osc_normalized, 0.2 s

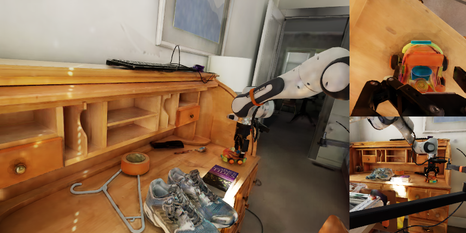R 560 -526 43, -1 0 -100, -53 85 0, 83. Camera 362 466 456, 50 -83 -26, -84 -54 10

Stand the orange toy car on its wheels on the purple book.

[-0.002, 0.002, 0.004, 0.000, 0.000, 0.000, -1.00]
